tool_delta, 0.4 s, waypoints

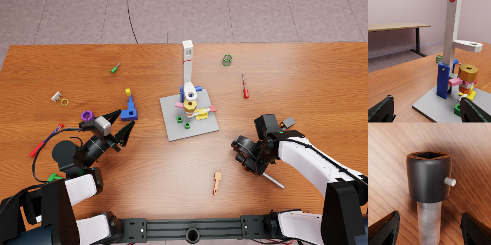R 243 773 154, -10 99 -3, 59 8 80, 53. L -178 606 257, 64 0 77, 77 -1 -64, 58. Camera 795, 1 93 38, 100 -1 0

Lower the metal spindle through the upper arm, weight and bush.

R498500502499498499499 L500500500500500500501
